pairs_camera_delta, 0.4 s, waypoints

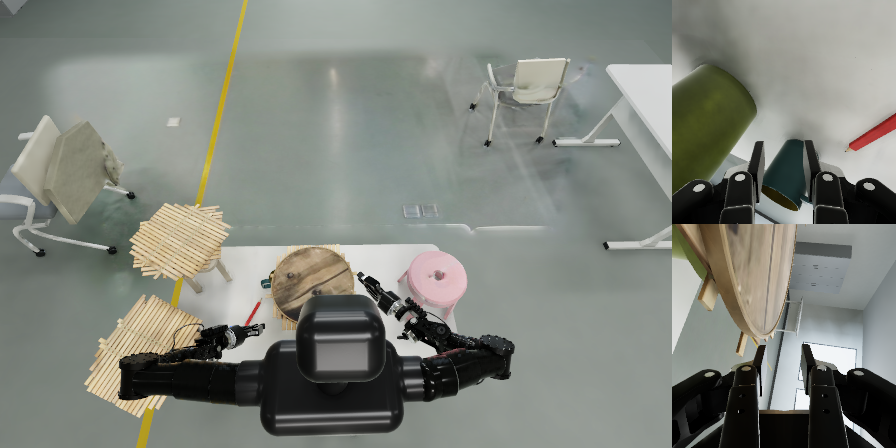R 92 193 1205, -66 -55 52, -16 -57 -81, 30. L -298 398 1283, 45 2 89, -88 15 45, 31. Camera 1431, 2 -52 -85

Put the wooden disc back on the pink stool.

R: position x=+6 y=+12 z=+13 rotation rx=+2.0 ry=-6.2 rz=+0.8 grip=+1 | L: position x=+47 y=+29 z=-91 rotation rx=+3.4 ry=+10.6 rz=-22.7 grip=+1
